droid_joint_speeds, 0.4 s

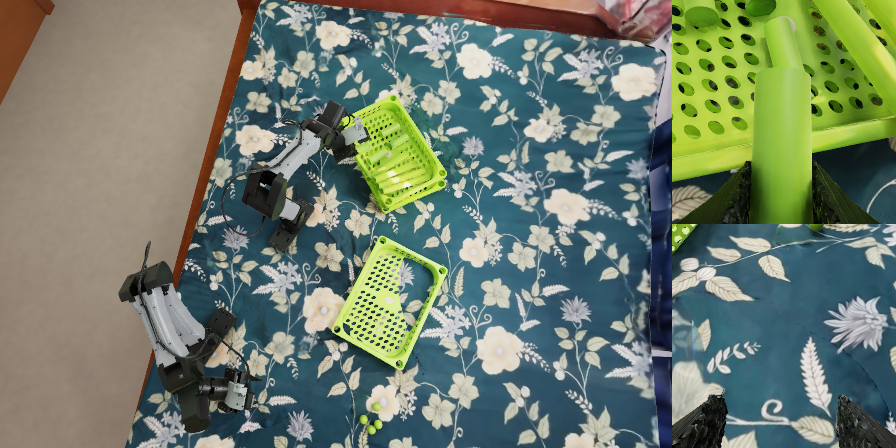R joints -32 45 32 -43 -40 -45, 229 -244 153, 70 32 -64, 42 -91 2, 55. L joints 92 74 55 -43 25 35, 59 534 160, 40 43 -81, 77 -64 4, 27. Camera 334 4 1265, -16 24 -96, 84 55 0

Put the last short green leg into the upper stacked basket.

[0.00, 0.00, 0.00, 0.00, 0.00, 0.00, 0.41, -0.13, 0.50, 0.38, 0.18, -0.22, -0.30, 1.00]
